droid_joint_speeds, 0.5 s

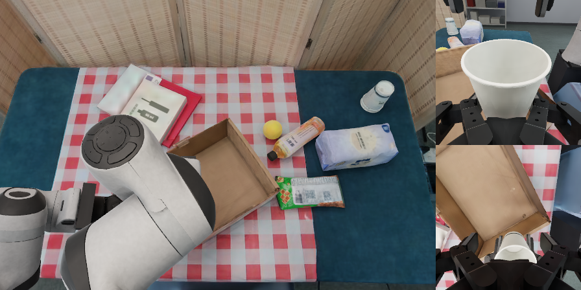R joints 16 -10 28 -134 6 125 83, 349 91 264, 2 2 -100, -100 -3 -2, 85. L joints -25 -5 41 -158 -65 109 108, 337 140 168, 3 -91 -42, -100 -4 1, 55. Camera 217 -30 869, 40 1 -92, 1 -100 -1

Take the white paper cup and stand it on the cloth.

[-0.11, -0.07, -0.09, -0.11, 0.01, 0.03, 0.06, 0.00, 0.23, 0.12, 0.21, 0.13, 0.34, -0.25, 0.09, 0.35]
